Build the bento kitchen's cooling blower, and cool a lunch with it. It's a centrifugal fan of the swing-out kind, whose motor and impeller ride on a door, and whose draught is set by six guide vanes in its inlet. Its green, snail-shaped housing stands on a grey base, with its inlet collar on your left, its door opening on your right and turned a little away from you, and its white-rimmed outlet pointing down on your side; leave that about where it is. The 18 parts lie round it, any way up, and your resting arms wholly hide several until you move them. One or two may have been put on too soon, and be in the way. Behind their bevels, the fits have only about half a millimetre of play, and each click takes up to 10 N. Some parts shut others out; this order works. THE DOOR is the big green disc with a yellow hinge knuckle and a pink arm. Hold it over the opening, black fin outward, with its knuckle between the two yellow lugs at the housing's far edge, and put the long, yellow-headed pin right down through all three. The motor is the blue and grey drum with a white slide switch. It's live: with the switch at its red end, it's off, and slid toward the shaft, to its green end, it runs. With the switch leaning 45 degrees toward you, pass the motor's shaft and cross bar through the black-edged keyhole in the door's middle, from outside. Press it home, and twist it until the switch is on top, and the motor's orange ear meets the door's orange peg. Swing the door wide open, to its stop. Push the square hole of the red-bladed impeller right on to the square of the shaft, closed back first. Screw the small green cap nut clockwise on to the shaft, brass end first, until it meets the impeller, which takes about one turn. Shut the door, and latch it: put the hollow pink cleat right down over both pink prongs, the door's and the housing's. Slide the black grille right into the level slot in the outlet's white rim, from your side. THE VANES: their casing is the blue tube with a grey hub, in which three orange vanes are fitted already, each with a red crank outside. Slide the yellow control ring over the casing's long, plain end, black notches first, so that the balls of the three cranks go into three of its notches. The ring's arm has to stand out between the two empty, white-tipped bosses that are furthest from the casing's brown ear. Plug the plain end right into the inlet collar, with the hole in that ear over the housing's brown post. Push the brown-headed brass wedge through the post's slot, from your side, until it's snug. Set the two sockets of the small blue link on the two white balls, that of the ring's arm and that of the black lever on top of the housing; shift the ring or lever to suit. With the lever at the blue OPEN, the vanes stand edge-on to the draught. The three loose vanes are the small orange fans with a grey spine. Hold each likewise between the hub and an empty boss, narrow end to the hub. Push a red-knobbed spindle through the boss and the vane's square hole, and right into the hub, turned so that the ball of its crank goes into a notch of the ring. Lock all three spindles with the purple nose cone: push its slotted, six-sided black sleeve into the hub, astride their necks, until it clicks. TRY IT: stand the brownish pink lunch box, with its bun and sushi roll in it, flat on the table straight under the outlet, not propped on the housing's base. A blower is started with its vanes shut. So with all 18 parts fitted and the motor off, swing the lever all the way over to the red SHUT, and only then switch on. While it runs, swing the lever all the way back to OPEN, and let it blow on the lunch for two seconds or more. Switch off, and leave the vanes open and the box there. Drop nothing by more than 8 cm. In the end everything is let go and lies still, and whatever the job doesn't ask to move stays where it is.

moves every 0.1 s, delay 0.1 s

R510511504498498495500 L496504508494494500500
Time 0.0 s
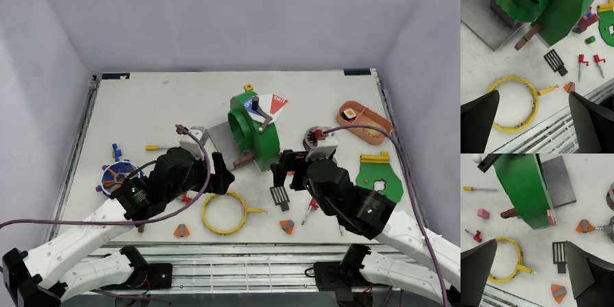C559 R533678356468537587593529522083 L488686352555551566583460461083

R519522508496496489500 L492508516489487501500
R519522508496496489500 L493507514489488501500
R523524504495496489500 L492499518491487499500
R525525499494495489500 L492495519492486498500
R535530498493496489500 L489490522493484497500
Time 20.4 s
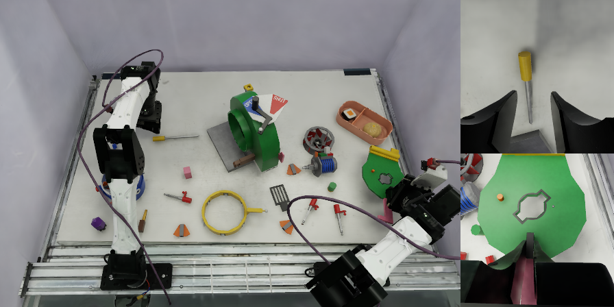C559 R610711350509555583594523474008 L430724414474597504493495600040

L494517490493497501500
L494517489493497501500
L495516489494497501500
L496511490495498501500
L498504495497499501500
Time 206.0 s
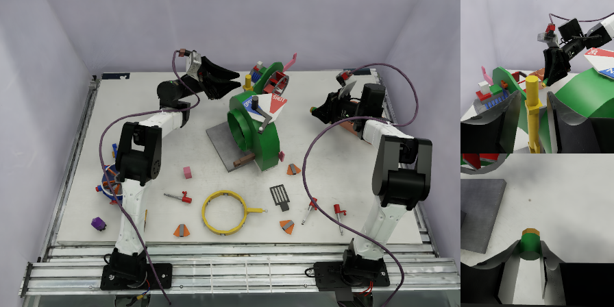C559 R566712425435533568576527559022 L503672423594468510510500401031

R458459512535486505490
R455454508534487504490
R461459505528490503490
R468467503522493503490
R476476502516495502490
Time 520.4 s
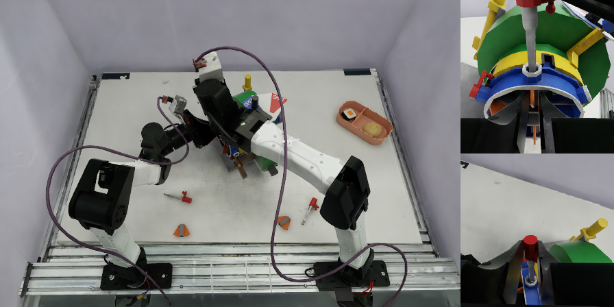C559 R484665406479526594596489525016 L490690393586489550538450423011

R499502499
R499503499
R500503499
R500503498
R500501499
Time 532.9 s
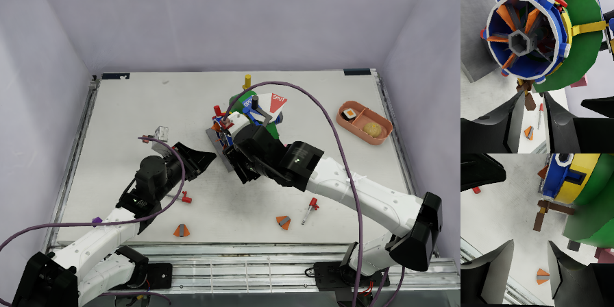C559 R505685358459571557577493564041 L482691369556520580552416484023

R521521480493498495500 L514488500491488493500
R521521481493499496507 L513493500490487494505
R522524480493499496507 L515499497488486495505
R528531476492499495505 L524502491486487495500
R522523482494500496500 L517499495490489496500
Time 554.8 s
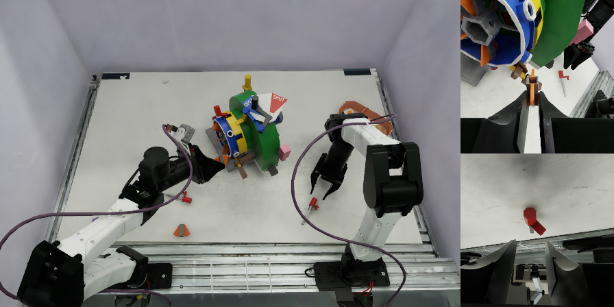C559 R563729353483594472586500448035 L489693364580520557557444440011

L490491499533514506490
L490494499533513507490
L491497499533513508490
L490498499532512508490
L491498499532511508490
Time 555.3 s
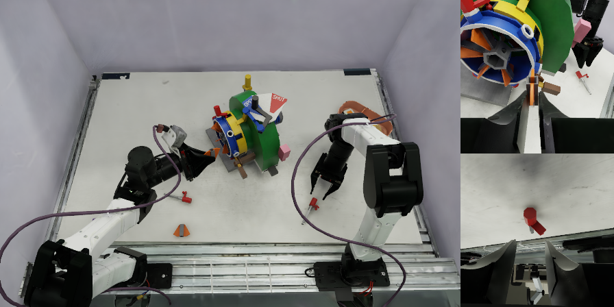C559 R563729353483594472586500448035 L483689368584506553553472420011

L492498499533510508490
L494498499533509509490
L494499499533508509490
L495499500533507509490
L495500500533506509490
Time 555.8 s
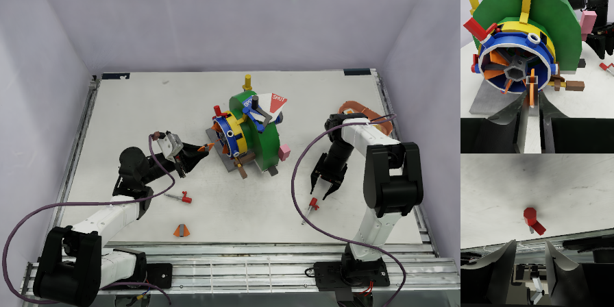C559 R563729353483594472586500448035 L479688372588497548548506413011

L498501502532505509490
L499501503532504509490
L505502505528503508490
L508504506523502507490
L511503505519502506490
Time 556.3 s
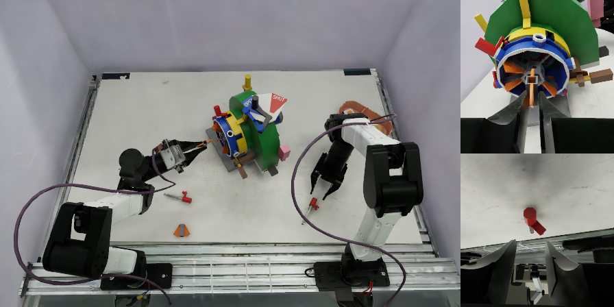C559 R563729353483594472586500448035 L478689376590491543543538418011

L508499502514501504490
L511495500510502502490
L512493499507502501490
L514495500505502500490
L514497501503502500490
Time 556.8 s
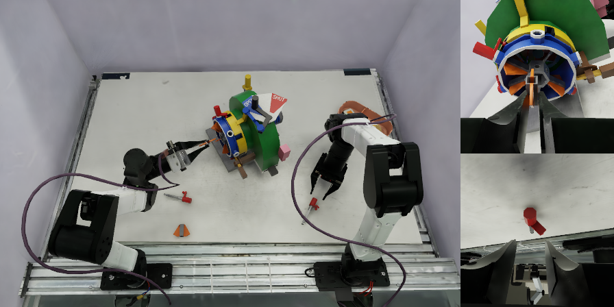C559 R563729353483594472586500448035 L480690378591490541541548422011

L513499502
L513498502501501500490
L510497501
L508497499
L505499499
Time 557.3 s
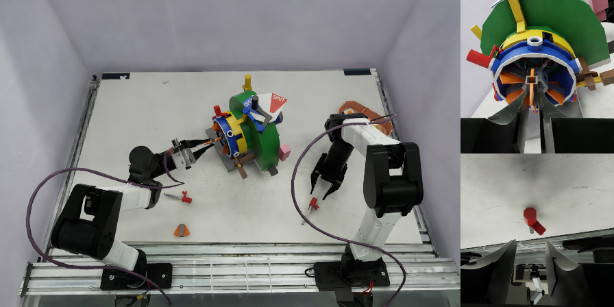C559 R563729353483594472586500448035 L483690379591489540540548422011

L505500498
L505500498
L505500498
L504500498
L502500499
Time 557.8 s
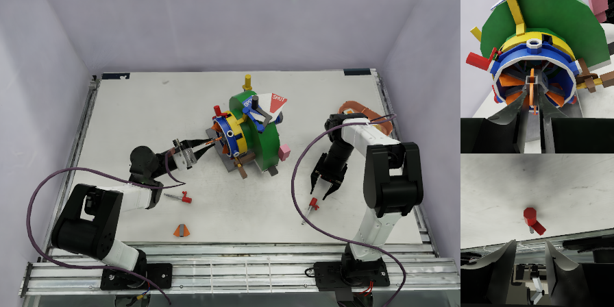C559 R563729353483594472586500448035 L484690379591489540539549422011

hold
hold
hold
hold
hold
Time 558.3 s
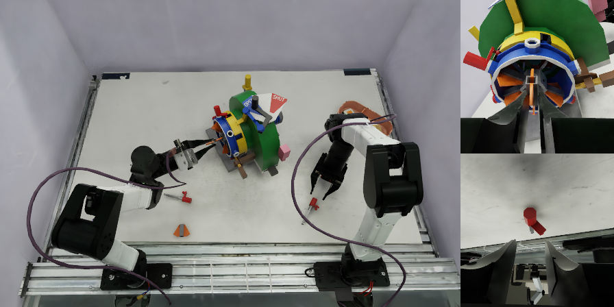C559 R563729353483594472586500448035 L484690379591490540539549422011

R499506501 L502498501
R498513502502500501500 L505498502
R497518502 L507498503
R496520501 L507500504
R496515503 L504503504
R496515502 L503505504
R497514501 L503505504
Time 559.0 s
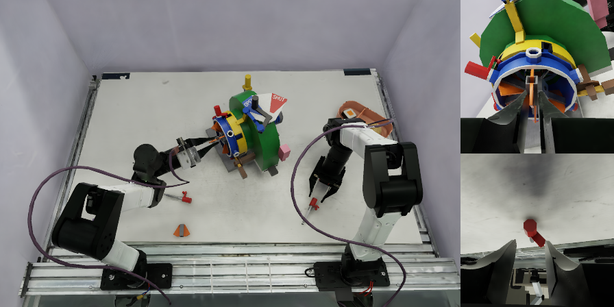C559 R563734353483595474586501448035 L487689380591489539539550423011

R497515499 L504504503
R497513499 L503504503
R497512498497500501500 L503503503
R497511497497500501500 L504503503
R497510497497500501500 L504503502
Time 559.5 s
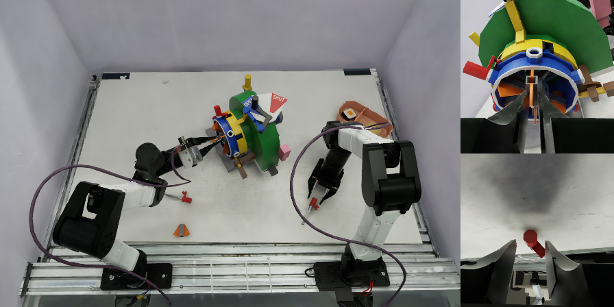C559 R562737353483595474586501448035 L488689381591489540540549422011

R497507497 L504503502
R497505498 L504502501
R498504499 L504502501
R498504498 L503502501
R498504498 L502502500
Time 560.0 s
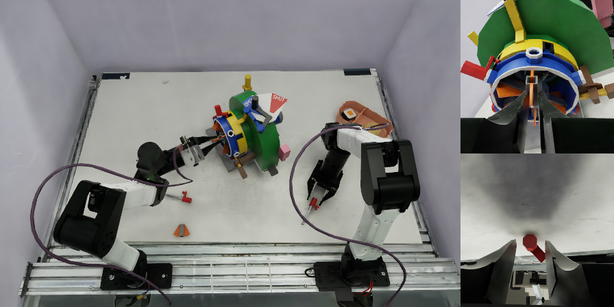C559 R562738353483595473586501449035 L488689381591490540540549422011

R498503499 L502501500
R499502499 L502501500
hold
hold
hold
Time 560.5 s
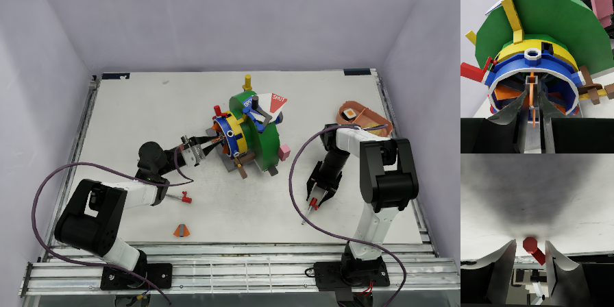C559 R562739352482594472586500448035 L489690381591490540539549422011

hold
hold
R500500500500500500465 L501500500
R500500500500500500465 L501500500
R500500500500500500478 L502500501
R500500500500500500486 L503500501
